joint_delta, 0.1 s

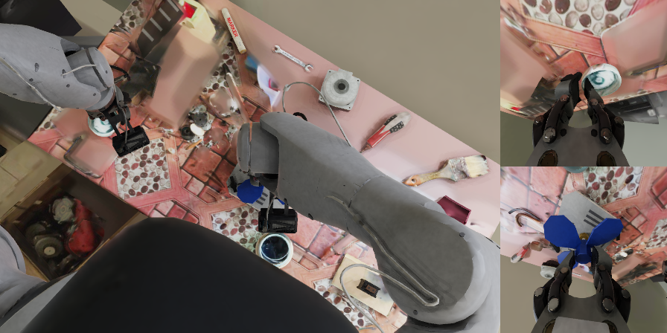R joints 16 -100 -45 -81 -124 -36 -36, 330 50 127, -1 -2 -100, -53 84 -1, 30. L joints -7 -32 61 -95 87 -26 -6, 270 408 30, 0 0 -100, -87 50 0, 4. Camera 198 8 1078, 13 8 -99, 54 -84 0

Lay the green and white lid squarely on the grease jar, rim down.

R495497497503498501502470 L486509504489503492498496
